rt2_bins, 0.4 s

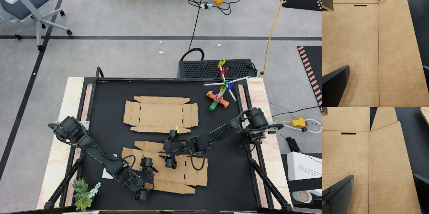R -74 15 24, 11 76 -64, 99 -14 1, 64. L -227 50 27, -11 -73 -68, -99 14 1, 80. Camera -294 19 1025, 42 0 -91, 1 -100 0

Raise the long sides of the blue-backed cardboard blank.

0 123 129 138 129 127 127 126 138 126 139 128 128 128 0
